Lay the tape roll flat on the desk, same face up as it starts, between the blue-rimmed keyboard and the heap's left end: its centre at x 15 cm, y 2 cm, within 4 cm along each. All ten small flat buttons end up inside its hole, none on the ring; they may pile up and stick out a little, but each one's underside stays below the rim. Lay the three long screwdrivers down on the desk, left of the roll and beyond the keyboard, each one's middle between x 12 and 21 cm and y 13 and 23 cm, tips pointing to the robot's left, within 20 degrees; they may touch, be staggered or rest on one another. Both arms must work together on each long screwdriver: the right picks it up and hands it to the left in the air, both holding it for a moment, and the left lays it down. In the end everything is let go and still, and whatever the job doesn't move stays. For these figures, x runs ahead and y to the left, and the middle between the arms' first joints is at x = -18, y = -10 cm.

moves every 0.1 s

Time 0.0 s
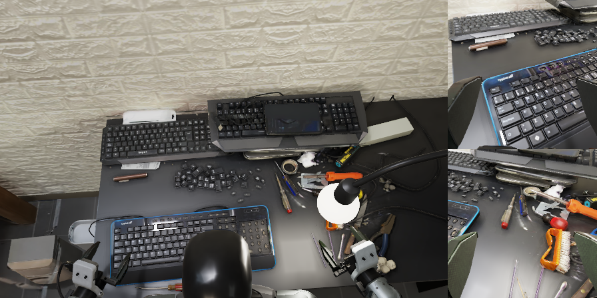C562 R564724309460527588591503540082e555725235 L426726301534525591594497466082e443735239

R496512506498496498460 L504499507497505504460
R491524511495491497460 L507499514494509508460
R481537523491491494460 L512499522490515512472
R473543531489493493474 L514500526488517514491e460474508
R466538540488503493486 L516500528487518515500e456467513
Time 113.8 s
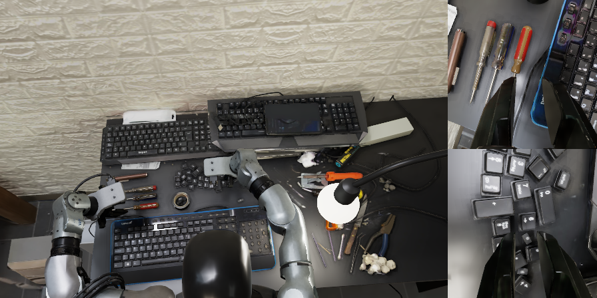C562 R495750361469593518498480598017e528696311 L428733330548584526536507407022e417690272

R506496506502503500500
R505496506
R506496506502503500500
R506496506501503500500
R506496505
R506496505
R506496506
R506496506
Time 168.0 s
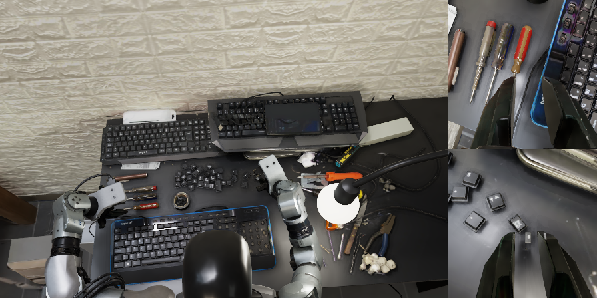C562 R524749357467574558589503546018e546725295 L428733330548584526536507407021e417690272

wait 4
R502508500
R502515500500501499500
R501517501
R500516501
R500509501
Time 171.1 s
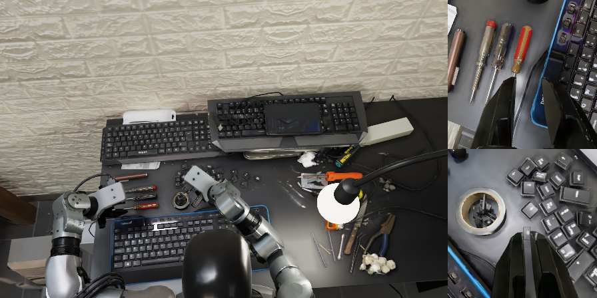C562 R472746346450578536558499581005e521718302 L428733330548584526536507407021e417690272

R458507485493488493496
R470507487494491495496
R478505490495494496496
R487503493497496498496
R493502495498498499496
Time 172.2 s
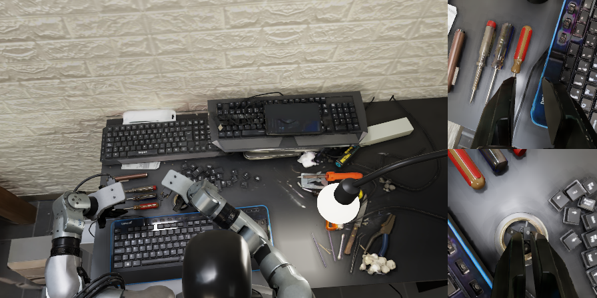C562 R462748343453584526550501587005e511710303 L428733330548584526536507407021e417690272

R496498497
R496498497
R496498497
R496498497
R496498497
R496498497
R496498497
R497499498
R498500498
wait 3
R504504498
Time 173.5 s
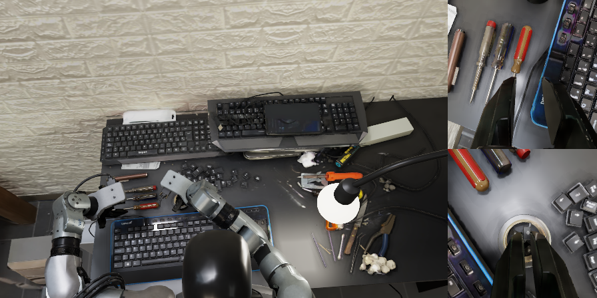C562 R461748342452584526549501587005e511710303 L428733330548584525536507407021e417690272

R508508498
R507507498500500500514
R504503500500500500507
hold
R502501500
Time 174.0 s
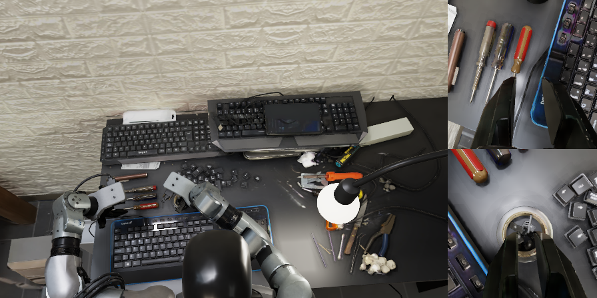C562 R463749342451584525549502587012e513712302 L428733330548584525536507407021e417690272

hold
hold
R502501500
R502494500
R501486500
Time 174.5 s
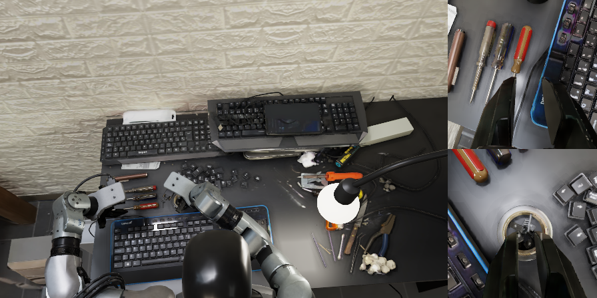C562 R463748341451584525549502587012e515713303 L428733330548584525536507407021e417690272

R513487503499500504500
R524492505498501510500
R542494508498502515500
R548491506498501519500
R554487508501501518500
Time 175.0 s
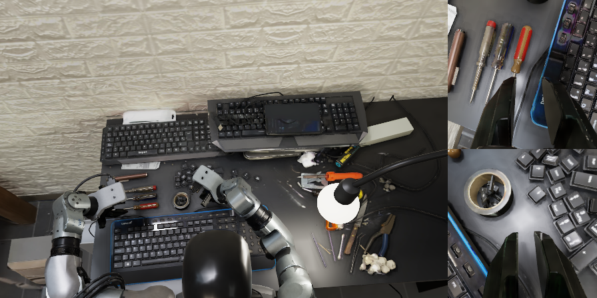C562 R481747345440576525552514584012e530718303 L428733330548584525536507407021e417690272

R552483509504500516500
R552481510508501511500
R554481511510501508500
R548481510512501504500
R543482510512501501500
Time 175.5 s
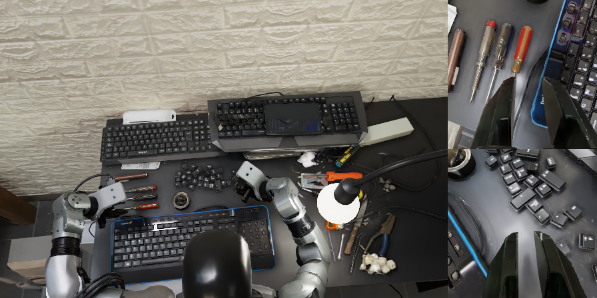C562 R505742348433567533552510585012e551721296 L428733330548584525536507407021e417690272

R530485508510501500500
R523489507508501499500
R512493505505501500500
R508495504
R504497503
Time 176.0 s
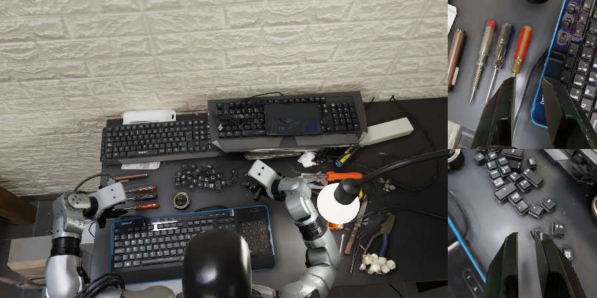C562 R511739349434564538552503585012e555720294 L428733330548584525536507407021e417690272

R504498502
R504498502
R504498502
R505498503
R505498503
R505499503
R505498503
R505498503
R505499502
R505499503
R505499503
R505498503
R505498503
R505498503
R505499503
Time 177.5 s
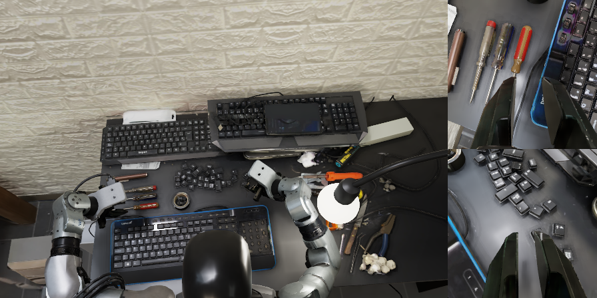C562 R511739349434564538552503585012e556720294 L428733330548584525536507407021e417690272

R505499503
R504499502
R504499502
R504499502
R504500502
R504500502
R504500502
R504500502
R504500502
R503500501
hold
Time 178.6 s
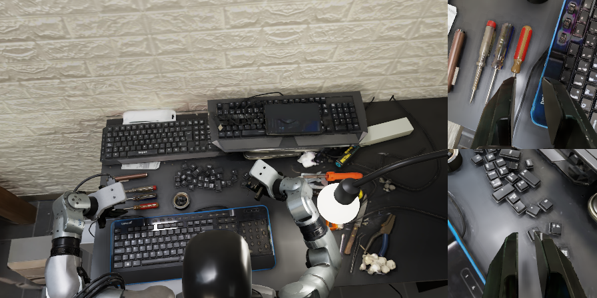C562 R512739350434564539553503585012e556720293 L428733330548584525536507407021e417690272

hold
hold
hold
hold
hold
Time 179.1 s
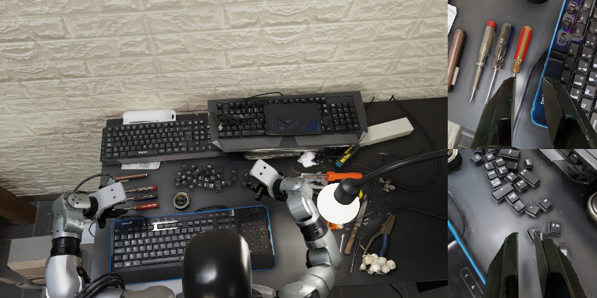C562 R512739350434564540553503585012e556720293 L428733330548584525536507407021e417690272

hold
hold
hold
hold
hold
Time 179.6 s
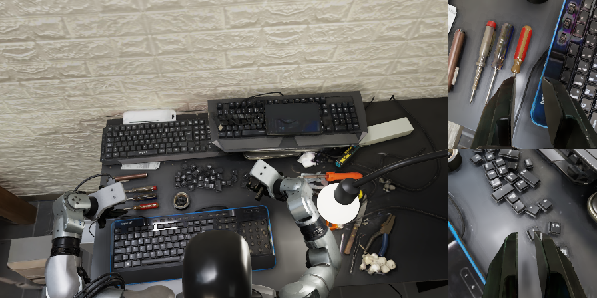C562 R512739350434564540553503585012e556720293 L428733330548584525536507407021e417690272

done
